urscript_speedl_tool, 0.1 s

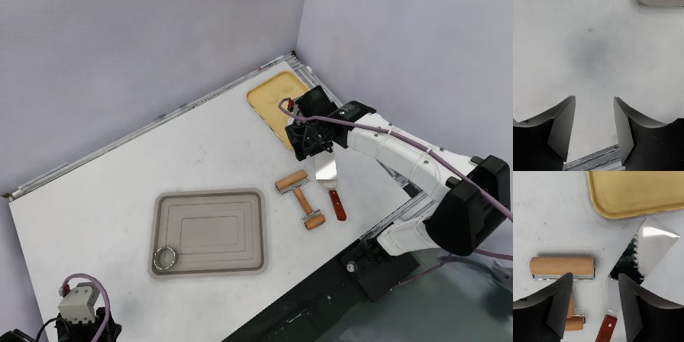R 147 646 316, -16 92 35, 89 -1 45, 52. L -352 653 -143, -2 91 41, 100 0 6, 46. Camera 759, 0 93 36, 100 0 0

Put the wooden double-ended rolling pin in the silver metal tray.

speedl(in_tool([-0.209, -0.114, -0.003, 0.04, -0.07, -0.07]), a=5) # right
rq_move(108) # right
speedl(in_tool([0.000, 0.000, 0.000, 0.00, 0.00, 0.00]), a=5) # left
rq_move(125) # left
